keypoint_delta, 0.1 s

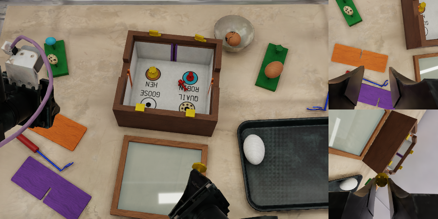R 64 667 131, -42 67 62, -49 -74 46, 22. L -267 656 298, 19 68 71, 97 -2 -25, 48. Camera 855, 0 92 40, 100 0 0

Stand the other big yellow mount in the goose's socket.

R500500500496493504504506496 L496501505496493509505490508
